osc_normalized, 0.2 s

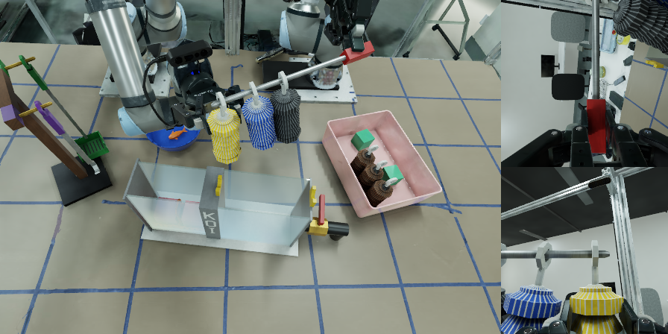R 567 -12 416, 86 37 34, 41 -91 -3, 52. L 459 214 494, 94 10 -34, -33 -11 -94, 20. Camera 874 6 796, -50 7 -87, 2 100 7

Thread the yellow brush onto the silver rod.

[-0.023, 0.048, 0.006, 0.000, 0.000, 0.000, 0.72, 0.000, 0.000, 0.000, 0.000, 0.000, 0.000, 0.99]
